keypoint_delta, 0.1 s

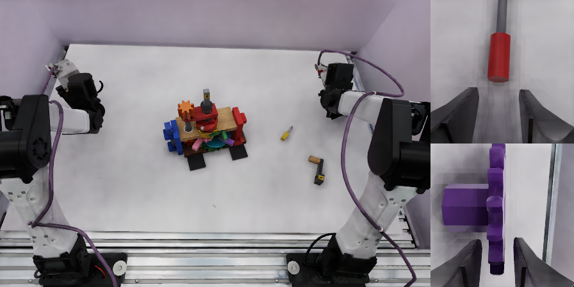R 456 666 474, 57 66 50, 75 -67 3, 22. L -434 668 509, -65 33 68, 72 0 69, 29. Camera 704, 3 89 46, 100 -3 0

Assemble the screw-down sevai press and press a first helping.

R500500500500500500500500500 L502501500497500497504500503
